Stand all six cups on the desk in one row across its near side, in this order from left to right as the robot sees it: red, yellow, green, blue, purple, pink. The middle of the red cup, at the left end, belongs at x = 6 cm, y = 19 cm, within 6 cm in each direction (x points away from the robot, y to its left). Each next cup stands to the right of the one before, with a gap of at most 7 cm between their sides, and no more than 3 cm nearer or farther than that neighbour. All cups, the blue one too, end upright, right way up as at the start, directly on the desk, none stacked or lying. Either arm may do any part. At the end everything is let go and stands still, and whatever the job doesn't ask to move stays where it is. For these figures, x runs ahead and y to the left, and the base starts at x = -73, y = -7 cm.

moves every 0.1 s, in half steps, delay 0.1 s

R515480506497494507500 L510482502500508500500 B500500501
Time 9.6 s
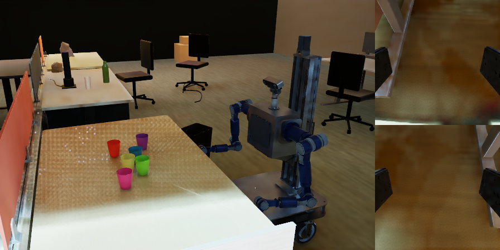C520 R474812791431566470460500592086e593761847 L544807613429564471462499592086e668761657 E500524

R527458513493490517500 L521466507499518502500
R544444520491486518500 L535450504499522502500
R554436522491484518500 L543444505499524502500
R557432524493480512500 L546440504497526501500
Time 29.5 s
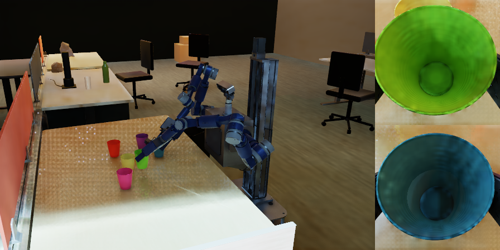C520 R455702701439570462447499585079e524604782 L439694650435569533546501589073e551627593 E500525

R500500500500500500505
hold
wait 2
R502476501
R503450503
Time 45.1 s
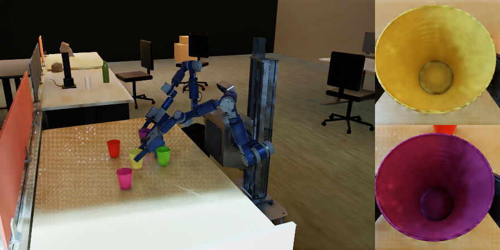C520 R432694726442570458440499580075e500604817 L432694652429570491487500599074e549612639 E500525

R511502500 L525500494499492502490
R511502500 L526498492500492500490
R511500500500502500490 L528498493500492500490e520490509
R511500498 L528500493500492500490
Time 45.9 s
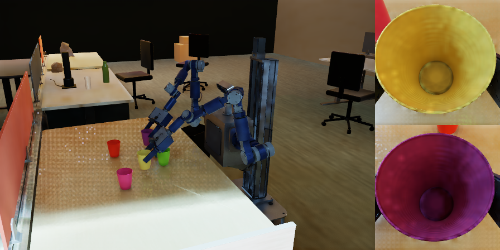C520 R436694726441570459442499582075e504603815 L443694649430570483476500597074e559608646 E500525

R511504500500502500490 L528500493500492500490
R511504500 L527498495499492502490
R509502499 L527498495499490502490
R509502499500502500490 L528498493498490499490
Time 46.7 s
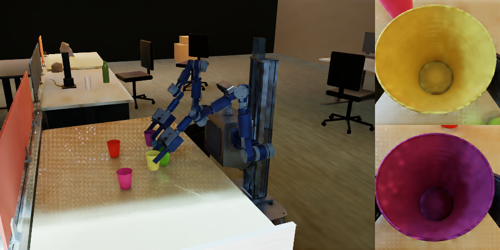C520 R440696726440570460444500583075e508601812 L454694646433569474464500593074e567606654 E500525

R509504499 L527500497500492500490
R509506499 L525500501500494500490
R509506499500502500490 L526500505500494500490
R509506499 L526504509500494500490
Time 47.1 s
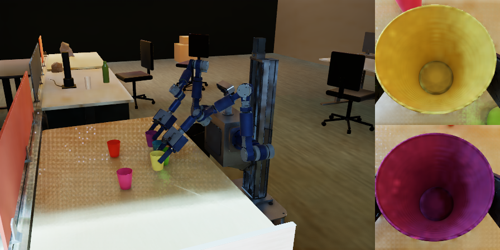C520 R442697725440570461445500584075e511601810 L460695646434570471459500591074e572605656 E500525

R509508499 L526506509500494500490
R507508498 L524508509500494500490
R506506500 L521508507
R504504499 L513504505e506500500
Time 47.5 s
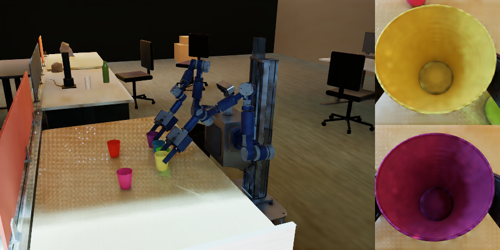C520 R444698725440570461446500584075e513600808 L465696648436570468455500590074e575606659 E500525

R503504499500502500490 L513506505500498500490
R503506499 L515508505
R504506499 L513508505
R504504501 L511508504
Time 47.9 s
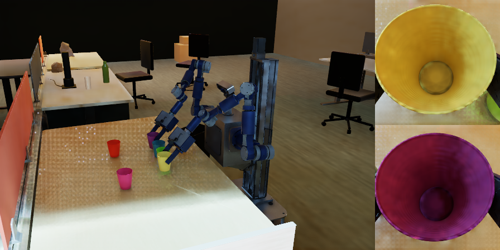C520 R445699725440570462446500584075e514600806 L468697649436570467454500589074e577606660 E500525

R502504501 L511508504
R503504499 L509506503
R503504499 L509506503
L508506503
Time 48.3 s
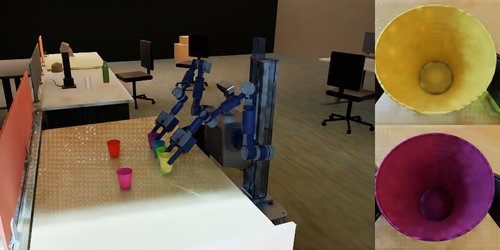C520 R445700725440570462446500584075e515600805 L470699650436570467454500589074e578606662 E500525

R502502501 L506506502
R502504501 L506506502
R501504498 L506506502
L505506504
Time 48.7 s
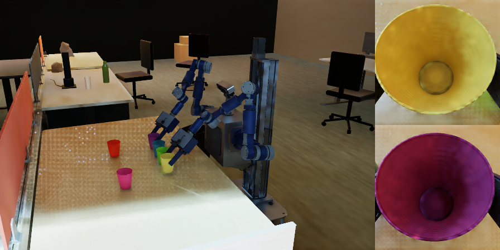C520 R446701725439570462446500584075e515600805 L472700650436570467454500589074e579606663 E500525

R500502500 L506508502
R502504501 L504508501
L504506501
R500504500 L502506501
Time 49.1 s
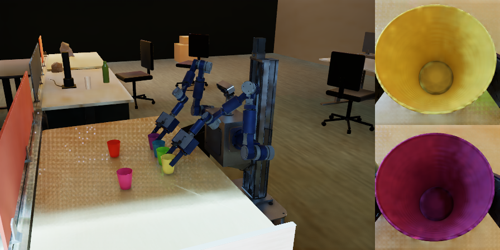C520 R446701725440570462446500584075e516600804 L473701651436570467454500589074e580607664 E500525

R500506500 L502506501
R503506499 L502508501
R503504499 L500506500
R500502500500500500514 L500504500500498500514
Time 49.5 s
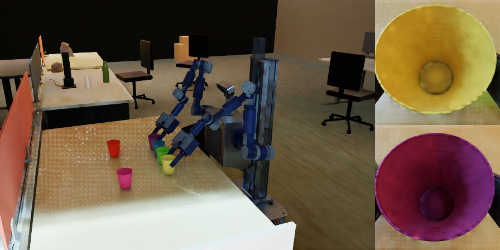C520 R446702725439570462446500584075e516600803 L473703651436570467454500589074e580607666 E500525

R500502500500500500512 L500502500500498500513
R500502500500500500506 L500500500500500500507
hold
hold
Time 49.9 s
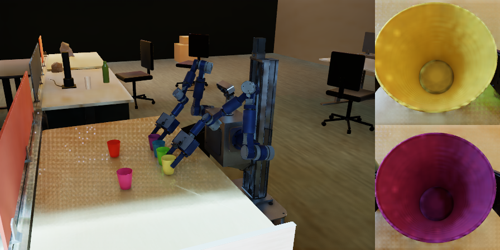C520 R446702725439570462446500584087e516600803 L473703651436570467454500589087e580607666 E500525

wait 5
R500482500 L500484500
R500466500 L500464500
R492440497 L494436494499504502500
R482422496498496499500 L488416487499506502500
R477440492498494499500 L481438481500508500500
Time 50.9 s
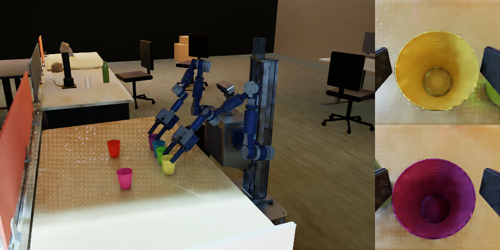C520 R445693725439570461445499584087e513600810 L472693650435569468456501590087e582605658 E500525

R473468492498496499500 L478468477503510499500e491490437
R474484495500496500500 L480484478502508501500e489494449
R476492496501496498500 L483490481500508500500
R477496494500494500500 L483496481500510500500
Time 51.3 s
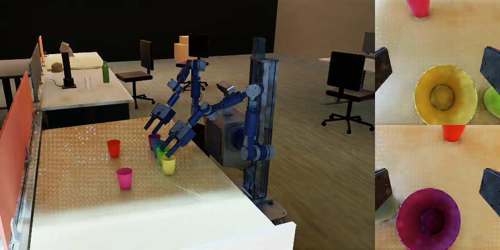C520 R440686723441570459442499582087e505602817 L468686645433569472461500592087e581602646 E500525

R477498494 L481498481500510500500
R475498493498496499500 L480498480500508500500
R475498493501494498500e462516512 L480498480500508500500
R477500494500494500500 L482500479500510500500
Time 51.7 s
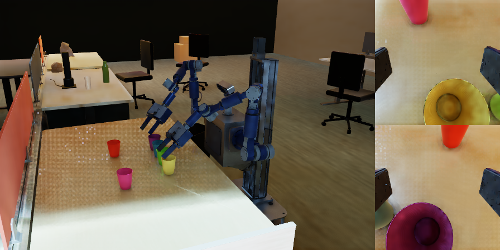C520 R435686722443570457439500579087e500604818 L464685641432569476468501595087e579602640 E500525

R479500494500496500500 L483500481502510501500
R477500494500494500500 L483500481502510501500
R475500493498494499500 L481500481500510500500
R475500493498494499500 L480500480501510498500
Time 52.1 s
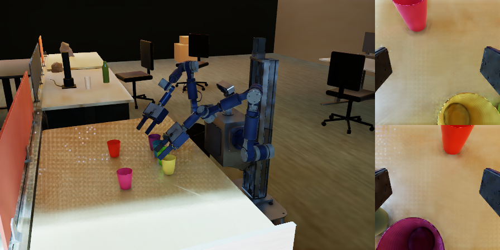C520 R430685721445570454436500577087e493607820 L460685637430569482475500597087e577602632 E500525

R477500494500494500500 L481502481501510498500
R477500494 L481502481500510500500
R477500494500496500500 L481500481500510500500
R477502494500494500500e467522509 L481500481502510501500
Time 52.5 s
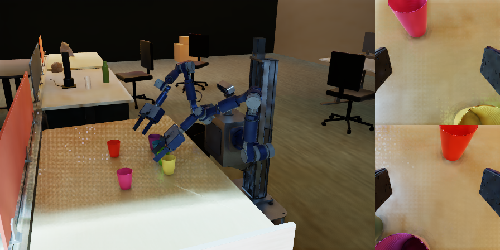C520 R425685719447570452433500574087e488610821 L457685633429570487483501598087e575604624 E500524

R477502494501494498500e464524511 L482502479502510501500
R477502494501494498500 L482502479500510500500
R476500496500494500500 L481500481500510500500
R476500496500494500500 L481500481502510501500
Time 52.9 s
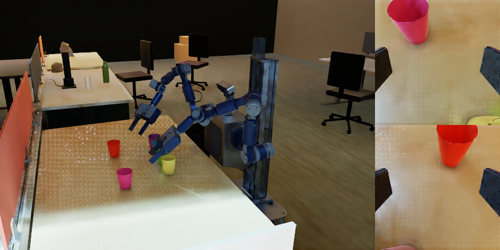C520 R420685718449570450429499571087e481614823 L453685629428569493491501600087e572606615 E500524

R477502494 L481502481502508501500
R477502494498496499500 L482502479500508500500
R477500494500494500500 L482502479501510498500e485530446
R475500493500494500500 L481502481501508498500e485532446
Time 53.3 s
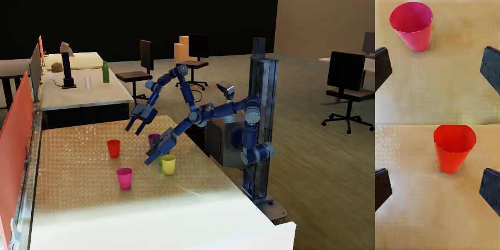C520 R415685717451570448427499568087e476618823 L449685625428569498498501600087e570610605 E500524

R477502494 L481502481502508501500
R477502494499496497500 L482502479500510500500
R477502494501494498500 L482502479500508500500
R479500494 L485500484503506499500
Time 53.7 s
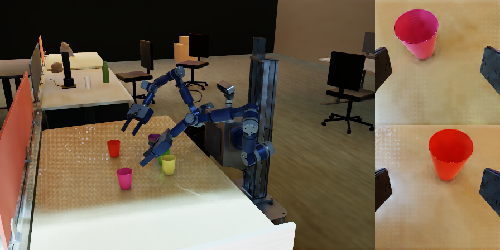C520 R410685715453570446424500565087e472622823 L445684620428569503505501600087e567617595 E500524

R482496496500498500500 L486498485503506499500
R486496497 L490498488
R490498499500498500500 L493498491500502500500
R492496497 L494496494
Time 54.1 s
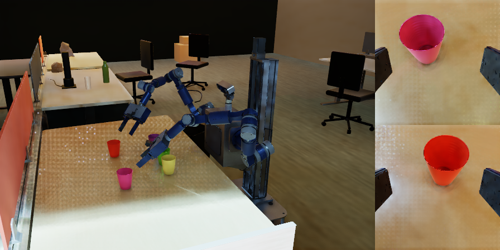C520 R406685714454570445423500564087e469624822 L442684618428569506508500600087e565621591 E500524

R477484494500496500500 L483484481500506500500
R461474490500492500500 L472472471500510500500
R469480493 L479480475
R480488495 L488490485
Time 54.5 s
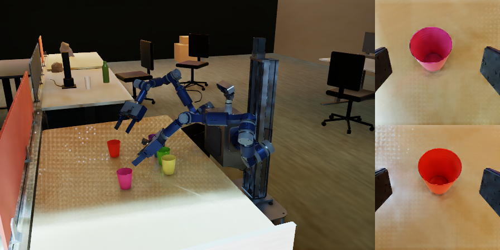C520 R401681713456570443421500561087e466627821 L438679613428569509513501599087e562625587 E500524

R492494497 L494496494
hold
hold
hold
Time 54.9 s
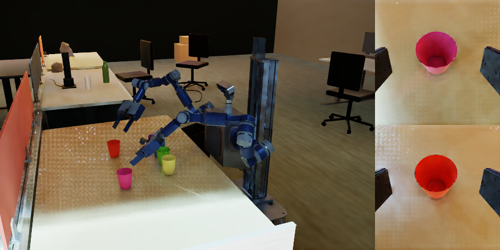C520 R399679713456570443421500561087e465628820 L437678612428569509513500599087e561626587 E500524

hold
R496510494 L495510502
R491520488 L489520502
R491526488 L487526502
R491526488 L485526501
R490524488 L485526501
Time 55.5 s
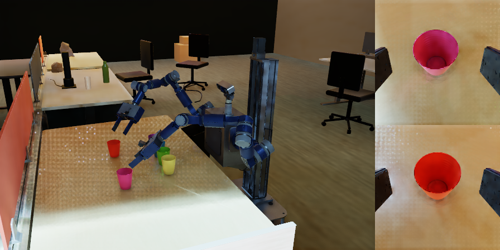C520 R398684710457570443420500561087e464630818 L435682612428569509513500599087e559627587 E500524

R491524488 L487526502
R491524488 L487526502
R491524488 L487524502
R491524488 L486524503
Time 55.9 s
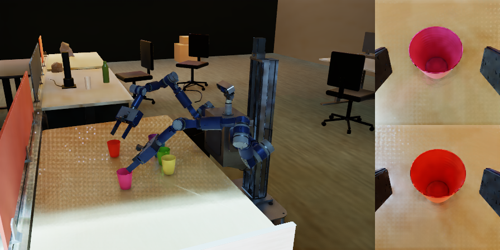C520 R396689708457570443420500561087e462632815 L432688612428569509513500599086e556628588 E500524

R491524488 L486524503
R490524488 L487524502
R490524488 L485526501
R491526488 L485526501
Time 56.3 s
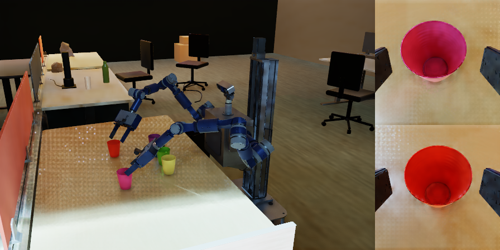C520 R394693705457570443420500561087e460634813 L429693613429569509513500599086e553629588 E500524

R491526488 L484526503
R491524488 L486524503
R491522488 L487524502e484516496
R491522490 L487522502e485516495
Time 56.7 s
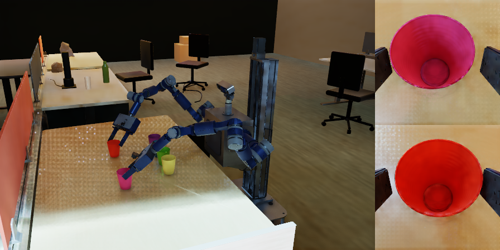C520 R392698703457570443420500561087e458636810 L426698613429569509513500599086e549631589 E500524

R493522491 L487522502
R494516494 L491516501
R495510496 L493512502
R497508497 L493512502
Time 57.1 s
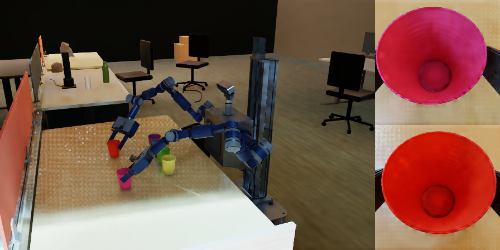C520 R391702701457570443421500561087e457638808 L423702614429569509513500599086e547633589 E500524

R499506497500500500465 L496506501500502500465
R498502499500500500465 L498502499500500500465
R500500500500500500478 L500500500500500500479
R500502500500500500478 L500500500500500500479
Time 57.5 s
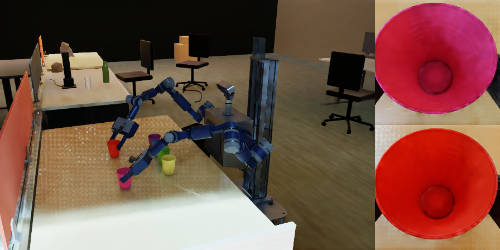C520 R390703701457570443421500561075e457639808 L422703614429569509513500599073e546634589 E500524

R500500500500500500478 L500502500500500500479
R500486500 L500488500
R500474500 L500474500
R500462500 L500460500
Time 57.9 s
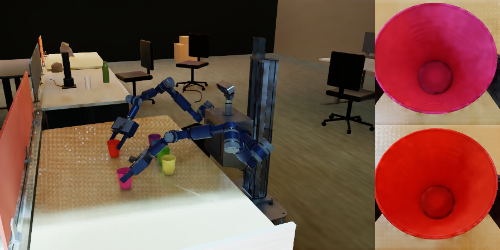C520 R390702701457570444421500561075e457639808 L423702614429570509513500599073e546634589 E500524

R500452500 L500450500
R500470500 L499470502
R500492500 L499492502
hold
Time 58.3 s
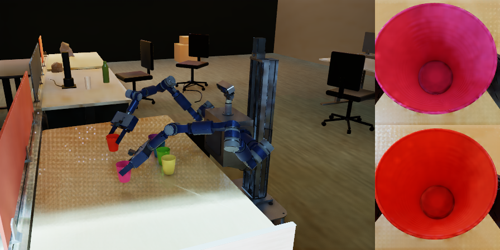C520 R390694701456570443421500561075e458637808 L422693614428569509513500599073e547633589 E500524

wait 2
L507492487
L512480472500502500490
L517468457502504501490
L521460448502504501490
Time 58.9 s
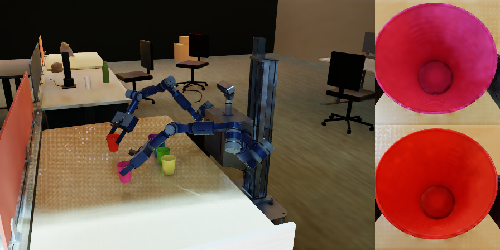C520 R390694701456570443421500561075e458637808 L424691610429569510515501599073e549634587 E500524

L514476467
L503494491
hold
hold
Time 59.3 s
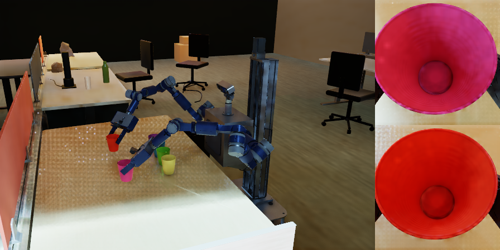C520 R390694701456570443421500561075e458637807 L426687604429569511516500599073e552636583 E500524

hold
R503496491e500498494
R515488463501496503490e504498472
R533478425501488504490e507498445
R554472390502482507490e512498419
R580474361502478507490e519504399
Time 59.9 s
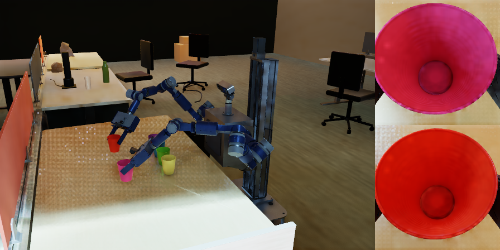C520 R395690690458569441417497556075e460637799 L426687604429569511516500599073e552636583 E500524

R608480341502474505490e529512383
R634488331501470504490e538520376
R660500330501466503490e547530374
R679514339503466499490e555540375
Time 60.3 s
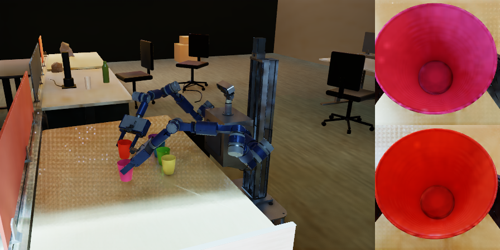C520 R419686657468568434408494539075e466639776 L426687604429569511516500599073e552636583 E500524

R690526355501466496490e561546384
R690532377500468494490e563548401
R677534402501472492490e562548416
R651534427503476492490e554544432
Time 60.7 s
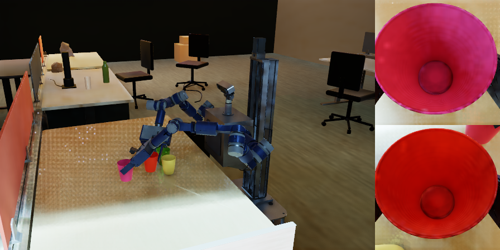C520 R457690628486569429401496516075e478648754 L426687604429569511516500599073e552636583 E500524

R615528452502482494490e542536453
R569518474501490496490e521520476
R527508490e507508492
R504502499
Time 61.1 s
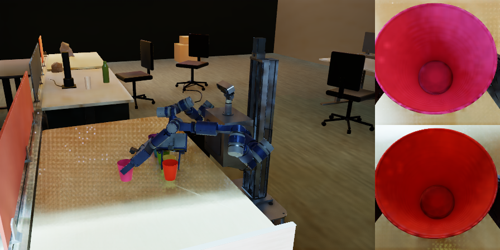C520 R478695619497570429400500505075e486655744 L426687604429569511516500599073e552636583 E500524

hold
hold
hold
R506500506
